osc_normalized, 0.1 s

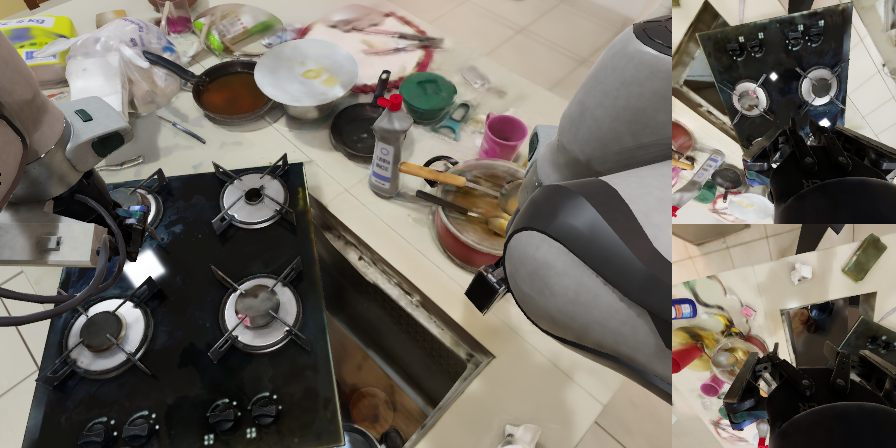R 382 -199 259, 0 -1 -100, -58 82 -1, 79. L 417 298 256, 2 0 -100, -4 100 0, 31. Camera 148 2 748, 55 2 -84, 4 -100 0

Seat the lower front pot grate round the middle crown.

[0.000, 0.000, 0.000, 0.000, 0.000, 0.000, -0.79, 0.015, -0.019, 0.012, -0.001, 0.002, 0.021, 0.31]
